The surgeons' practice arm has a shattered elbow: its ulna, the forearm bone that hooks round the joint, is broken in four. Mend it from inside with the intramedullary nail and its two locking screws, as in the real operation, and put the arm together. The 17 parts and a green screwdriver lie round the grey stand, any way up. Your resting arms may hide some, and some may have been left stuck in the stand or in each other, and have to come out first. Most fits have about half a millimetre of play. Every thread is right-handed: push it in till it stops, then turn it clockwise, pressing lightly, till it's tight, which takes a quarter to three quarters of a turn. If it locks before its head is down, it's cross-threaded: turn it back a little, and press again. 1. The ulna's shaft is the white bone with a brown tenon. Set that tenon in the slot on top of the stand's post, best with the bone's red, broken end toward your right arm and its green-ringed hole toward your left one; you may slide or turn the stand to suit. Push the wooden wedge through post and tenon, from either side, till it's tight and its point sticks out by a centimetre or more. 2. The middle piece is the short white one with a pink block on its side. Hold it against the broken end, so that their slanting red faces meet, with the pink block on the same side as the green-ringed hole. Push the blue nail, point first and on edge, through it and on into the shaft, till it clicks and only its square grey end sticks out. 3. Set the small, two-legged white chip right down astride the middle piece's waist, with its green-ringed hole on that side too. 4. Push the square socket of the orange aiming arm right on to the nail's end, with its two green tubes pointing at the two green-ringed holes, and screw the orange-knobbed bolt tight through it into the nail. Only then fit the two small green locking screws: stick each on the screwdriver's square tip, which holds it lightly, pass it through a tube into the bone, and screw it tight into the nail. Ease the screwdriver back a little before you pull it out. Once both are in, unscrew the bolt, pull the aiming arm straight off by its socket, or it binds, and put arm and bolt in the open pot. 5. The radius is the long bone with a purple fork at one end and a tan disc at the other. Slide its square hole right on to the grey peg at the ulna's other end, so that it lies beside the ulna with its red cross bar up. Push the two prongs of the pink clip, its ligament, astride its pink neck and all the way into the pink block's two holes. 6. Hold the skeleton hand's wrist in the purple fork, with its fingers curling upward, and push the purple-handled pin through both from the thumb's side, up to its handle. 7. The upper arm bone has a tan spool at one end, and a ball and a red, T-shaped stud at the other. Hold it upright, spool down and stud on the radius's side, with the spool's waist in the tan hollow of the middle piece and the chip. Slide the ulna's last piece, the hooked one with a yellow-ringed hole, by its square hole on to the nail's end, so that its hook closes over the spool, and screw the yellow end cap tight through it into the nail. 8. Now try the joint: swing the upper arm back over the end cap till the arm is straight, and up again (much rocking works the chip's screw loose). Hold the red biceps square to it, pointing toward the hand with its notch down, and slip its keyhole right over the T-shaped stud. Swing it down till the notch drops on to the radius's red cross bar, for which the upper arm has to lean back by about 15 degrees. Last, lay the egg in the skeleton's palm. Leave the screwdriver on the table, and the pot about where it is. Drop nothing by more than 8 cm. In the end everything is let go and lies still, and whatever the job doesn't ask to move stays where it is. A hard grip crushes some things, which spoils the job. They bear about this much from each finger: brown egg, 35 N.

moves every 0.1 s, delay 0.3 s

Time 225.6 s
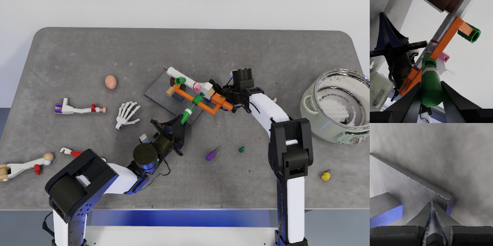C564 R526729384438570535561571465000 L504697347557500582452419533022

R501503500 L502500502478502469490
R501503499 L502501502477502468490
R501503499 L502500501478502468490
R501503499 L501500500482501474490
R502503500 L501500500487501480490
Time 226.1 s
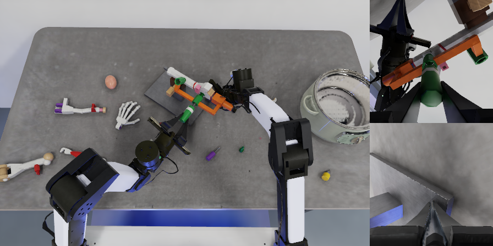C564 R526729384438570535561571465000 L505697348558501582427455552022

R502503499 L501500501493501489490
R501503499 L501500501497501495490
R502503499
R502503499
R501503499
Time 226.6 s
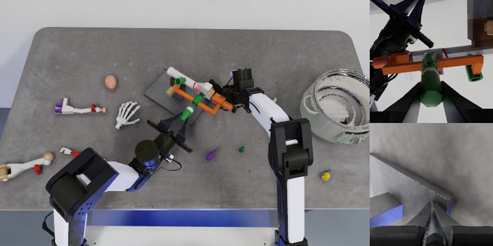C564 R526729384438570535561571465000 L505697349558500581419490558022

R501503499
R502503499
R501503499
R501503499
R502503499
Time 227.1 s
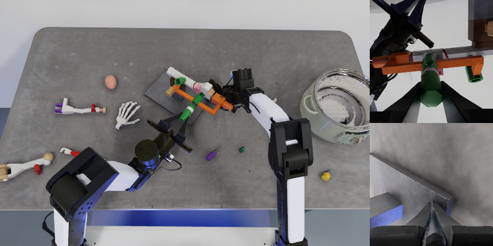C564 R526729384438570535561571465000 L505697349558500581419491558022

R502503499
R501503499
R501503499
R502503500 L500500500510499515490
R502503499 L501500501521499530490
R501503499 L501500501528499539490
R501503499 L501501501529499542490
R502503499 L501500501530499542490
R501503499 L501501501530499543490
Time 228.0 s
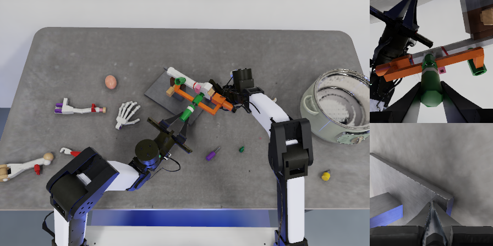C564 R526729384438570535561571465000 L505697349558500581424466555022

R501503499 L501500501530499543490
R502503499 L501500501530499543490
R502503500 L501500501520499529490
R501503499 L501500501510499514490
R501503499 L500500501503500505490
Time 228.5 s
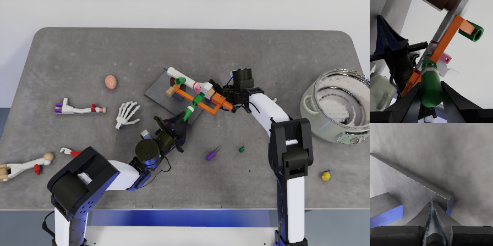C564 R526729384438570535561571465000 L505697349558500581465410526022

R502503499
R502503499
R502503499
R502503499
R501503499
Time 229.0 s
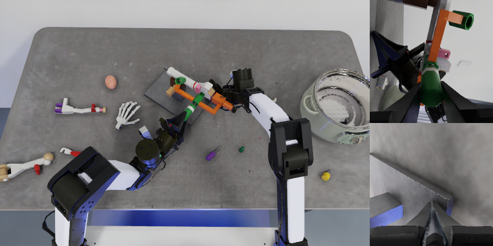C564 R526729384438570535561571465000 L505697350558500581481403514022

R501503499
R502503499
R502503499
R501503499
R501503499
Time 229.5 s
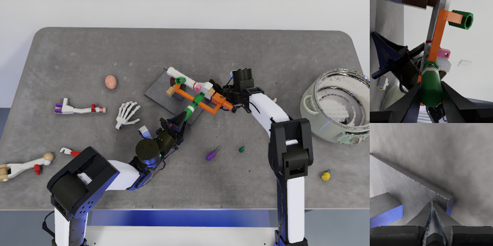C564 R526729384438570535561571465000 L505697350558501581482403513022

R502503499 L501500500513500518490
R502503500 L501500501526499537490
R501503499 L501500501534499549490
R501503499 L500500501537499552490
R501503499 L500500502537499553490
R502503499 L500500501538499552490
R501503499 L500500501525499534490
R501503499 L500500500512499515490
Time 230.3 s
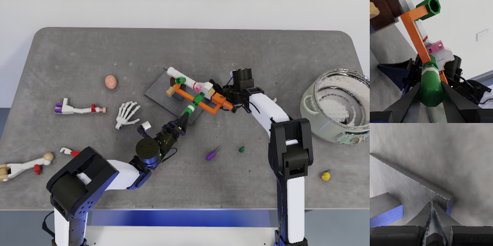C564 R526729385438570535561571466000 L505697350558501581539412473022

R502503499 L500500500503500504490
R502503499
R501503499
R501503499
R501503499
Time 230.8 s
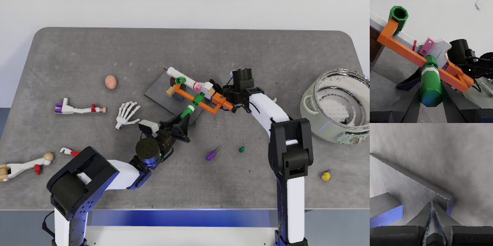C564 R526729385438570535561571466000 L505697350558500581567443453022

R502503499
R502503499
R501503499
R501503499
R501503499
R502503499
R501503499 L500500501513499519490
R501503499 L501500501527499538490
R502503499 L500500501522499531490
R501503499 L500500501511499515490
R501503499 L500500501503500504490
R501503499
R501503499
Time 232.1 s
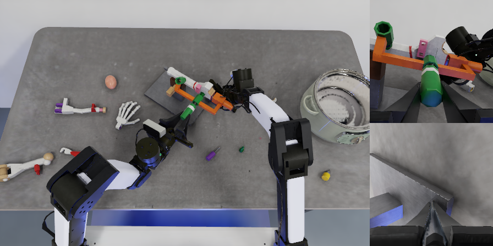C564 R526729385438570535561571466000 L505697350558500581579477444022

R501503499
R501502499
R501503499
R501503499
R501502499
R501502499
R501503499
R501503499
R501502499 L500500500513500519490
R501502499 L500500500526499538490
R501503499 L501500500522499531490
R501503499 L500500501512499517490
R501503499 L499498501505500506490
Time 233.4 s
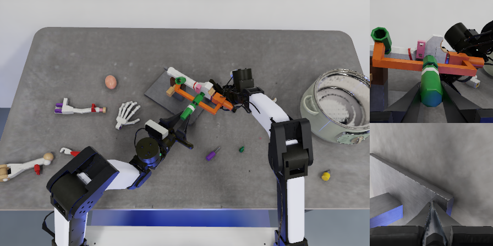C564 R526729385438570535561571466000 L505697350558500581581494442022

R501502499 L499498501503500503490
R501502499 L500498500503500502490
R501503499 L501498499503500502490
R501503499
R501503499 L500498501
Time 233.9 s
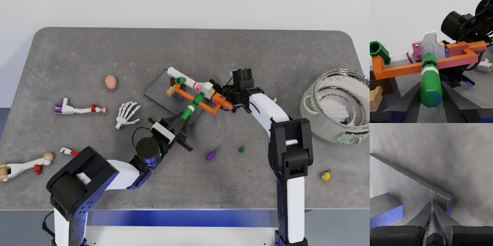C564 R526729385438570535561571466000 L505697350558501581580517443022

R501503499 L499498501
R501502499 L499498501
R501503499 L500498500
R501503499 L500498500
R501502499 L500498500
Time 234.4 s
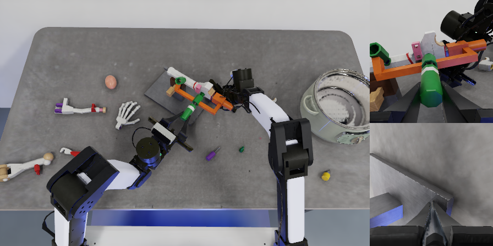C564 R526729385438570535561571466000 L505697350558501581580519443022

R501503499 L500499500513500519490
R501503499 L500500500526499538490
R501503499 L500500500522499531490
R501503499 L500499500512500516478
R501502499 L501498500504500505477
R501502499 L501499500502501501477
R501503499 L500499500
R501503499
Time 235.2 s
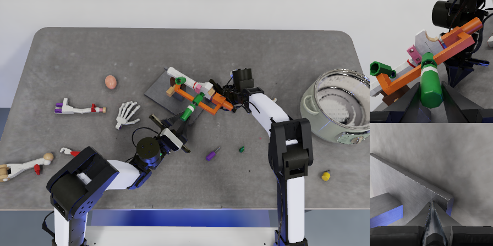C564 R526729385438570535561571466000 L505698351557502582568555451024

R501503499 L502499498
R501502499 L502499499
R501502499
R501503499
R501503499
R501503499
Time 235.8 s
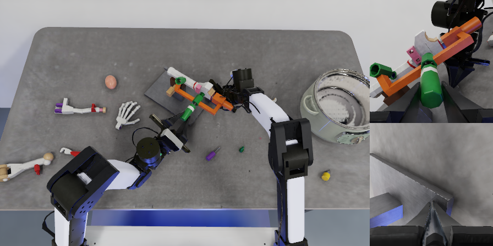C564 R526729385438570535561571466000 L505698351558501582567557452024

R501502499
R501502499 L501499499499500497490
R501503499 L501499499498500495490
R501503499 L501498499497500493490
R501503499 L501498499497500492490
R501503499 L500498498497500493490
R501503499 L499498498497500493490
R501503499 L499498497497500494490
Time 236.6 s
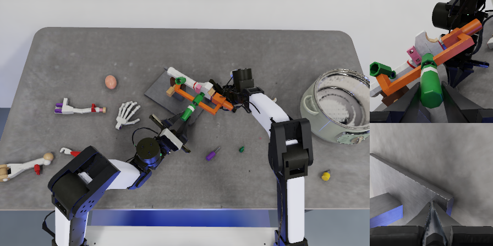C564 R526729385438570535561571466000 L505698350558500582569553451024

R501502499 L498498496497500494490
R501503499 L497498495498500495490
R501503499 L497498494499500496490
R501503499 L496498493499500497490
R501503499 L495498491499499497490
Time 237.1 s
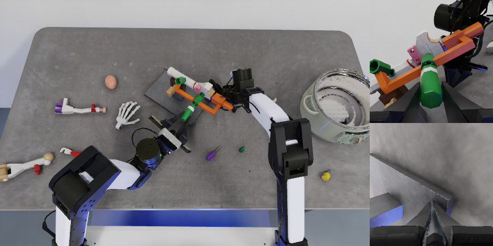C564 R526729385438570535561571466000 L505698350558500582571548450024

R501503499 L496498492499500497490
R502503499 L495499492
R502502499 L496499491
R502503499 L496499492
R502502500 L497499494
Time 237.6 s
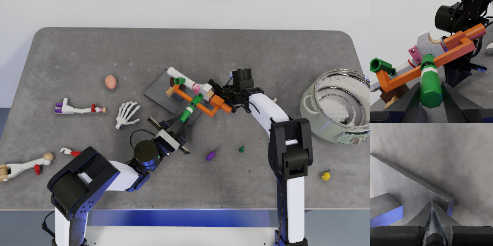C564 R526729384438570535561571466000 L504697349558499582572547450024

R503502500 L498499495
R503502500 L498499495
R503502500 L498499495
R503502500 L498499495
R503502500 L498499495
R502502500 L498499495
R502502500 L498499495
R503502500 L498499495
R503502500 L498499495
R503502500 L498499494
R503502500 L498499495
R503502500 L499499496
R503502500 L499499497
R503502500 L499499499500501500490
R503502500 L500500501500501501490
R503502500 L499499501501503503490
R503502500 L497499500500504503490
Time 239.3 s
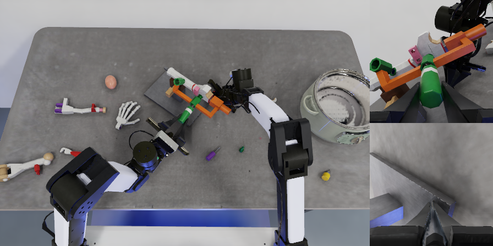C564 R526729384438570534561571466000 L503697348558499581572547449024

R503502500 L496500499500504503490
R503502500 L497500498500503502490
R503502500 L498500497501502503490
R503502500 L498500497503501504490
R503502500 L499501496504500505490
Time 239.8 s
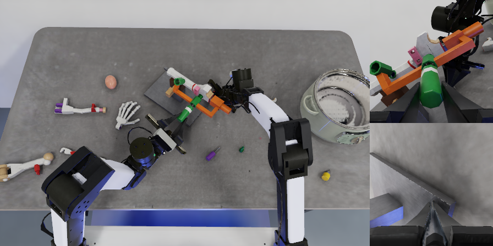C564 R526729384438570534561571466000 L503697349562500578567551447024

R503502500 L499500496504500506490
R502502500 L498500496501500502490
R503502500 L498501496498500499490
R503502500 L498501496497500496490
R503502500 L498501496495500494490
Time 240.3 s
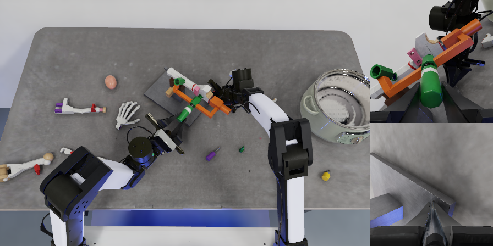C564 R526729384438570534561571466000 L502697349563501578564557448024

R503502500 L498501496495500493490
R503502500 L498501496494500493490
R503502500 L498500496494500493490
R503502500 L497501496494500492490
R503502500 L497501495497500496490
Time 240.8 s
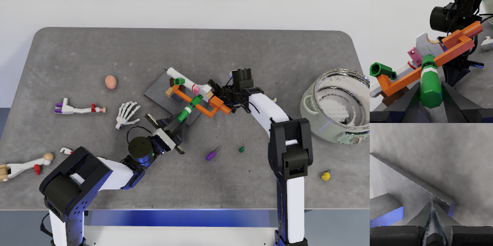C564 R526729384438570534561571466000 L502697349563501578566552446024

R503502500 L498501496500500500490
R503502500 L498501497501500502490
R503502500 L498501497502500503490
R503502500 L498501496503500505490
R503502500 L498501496505499507490
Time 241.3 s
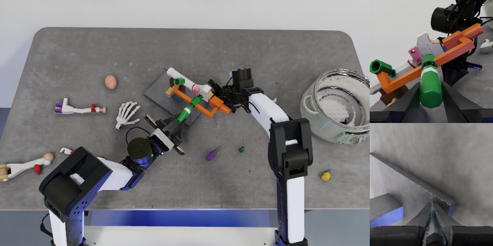C564 R526729384438570534561571466000 L502697348563500578567550445024

R503502500 L497501495501499502490
R503502500 L496501494497500497490
R503502500 L496501493497500496490
R503502500 L495501493497500497490
R503502501 L495501492
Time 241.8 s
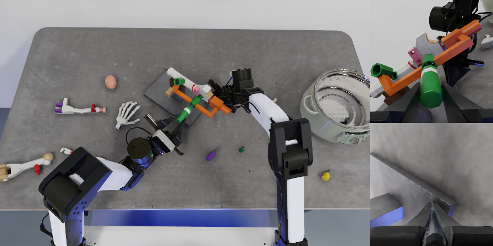C564 R526729384438570534561571466000 L502697348563501578565555447024

R503502501 L495501492
R503502501 L496501493
R503502501 L497501494
R504502501 L497501495
R504502501 L497501495
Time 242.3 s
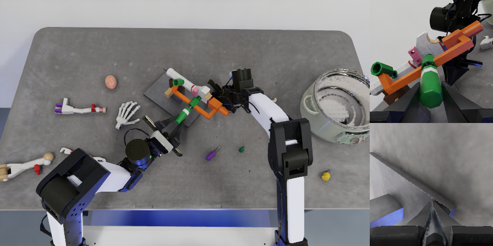C564 R525729384437570534561571466000 L501697347563501578565553446024

R503502501 L497501495
R503502501 L497501495
R503502501 L498501495
R503502501 L498502495
R503502501 L497501495
R503502501 L497501495
R503502501 L497501495
R503502501 L498501495
R504502501 L498501495
R504502501 L498501496
R503502501 L499501497
R503502501 L499500499500500500490
R503502501 L500500500501500502490
R504502501 L499500500504501505490
R503502501 L498501500506501507490
R503502501 L498501499506501507490
R503502501 L498501498505500506490
R504502501 L498501498505500506490
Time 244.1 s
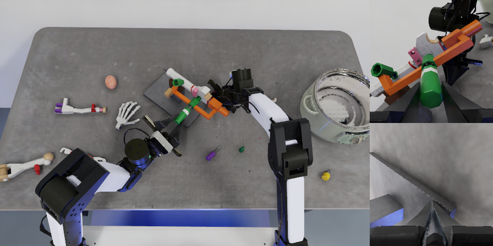C564 R525729384437570534561571466000 L501697347564501577563556447024

R503502501 L498501498505500506490
R503502501 L497501498505500506490
R504502501 L497501497504499506490
R504502501 L497502497501499502490
R503502501 L497502497498499498490
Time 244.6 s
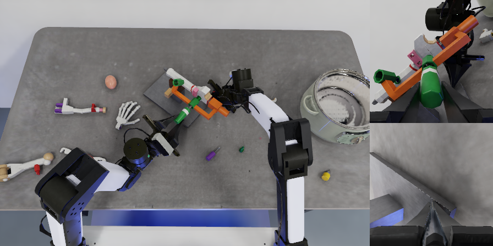C564 R525729384437570534561571466000 L500696347565500576557566451024

R503502501 L497502497495499495490
R503502501 L496502497494499494490
R504502501 L496502497493499493490
R504502501 L496502497493499493490
R503502501 L496502497493499493490
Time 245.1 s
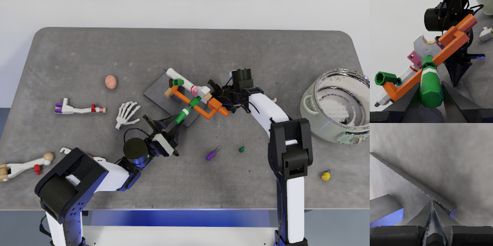C564 R525729384437570534561571466000 L500696347566500576556567451024

R503502501 L497502497493499492490
R504502501 L497502498496499496490
R504502501 L497502498499499500490
R503502501 L497502498501499502490
R503502501 L497502498502499503490
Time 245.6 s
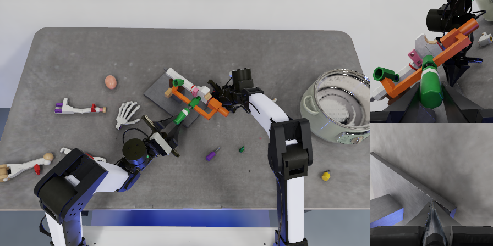C564 R525729384437570534561571466000 L500696347565500576560560448024

R503502501 L497502497503499505490
R503502501 L496502497504498506490
R504502501 L496502497499499501490
R504502501 L496503497494499495490
R503502501 L495503496493499494490
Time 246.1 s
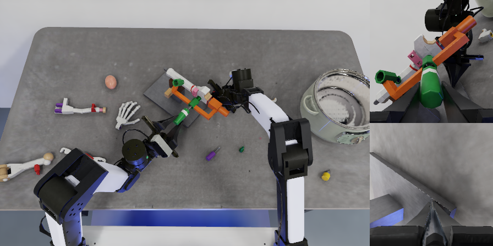C564 R525729384437570534561571466000 L500696346566500575556567451024

R503502501 L493504496495498496490
R503502501 L494503498496497497490
R503502501 L495503499497498498490
R504502501 L495503500497498498490
R503502501 L495503500497498498490
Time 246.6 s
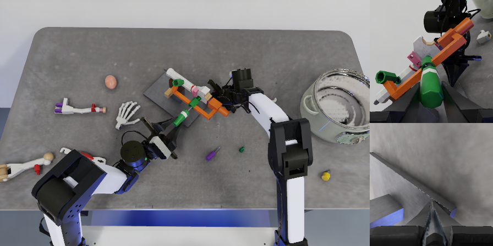C564 R525729384437570534561571466000 L499696345566500575556566450024

R503502501 L496504500496497498490
R503502501 L496504500496498498490
R504502501 L497503500497498499490
R503502501 L497503500
R503502501 L498502501
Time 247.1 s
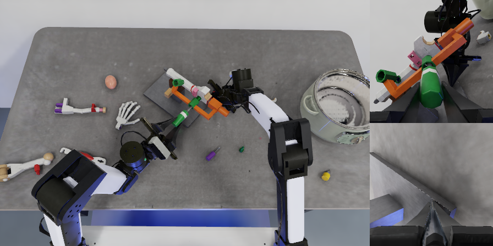C564 R525729384437570534561571466000 L499696344566500575557565450024

R503502501
R504502501
R503502501
R503502501
R504502501
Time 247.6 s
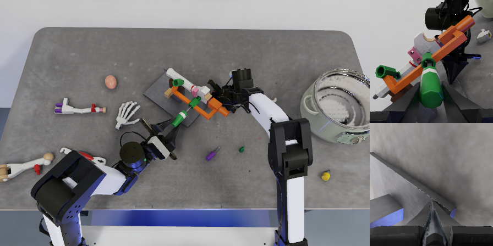C564 R525729384437570534561571466000 L498697344565501576558563449024

R505498500 L497500496
R507493499 L494500493
R514485494498502499500 L489500488
R519476490497503500500 L485500484501499499490
R525473482491508503514 L487500485
R527470477487512506513 L490498489
R530472468481519509527 L495497494
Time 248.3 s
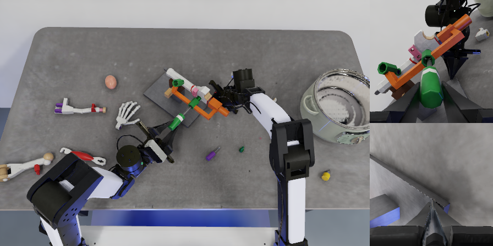C564 R529729382441574533563568461000 L495697341565502576558563449024

R533475462477523509519 L498497498
R531479457475526509518
R529480455476527509510
R525480453476528509505
R523479452476528508500
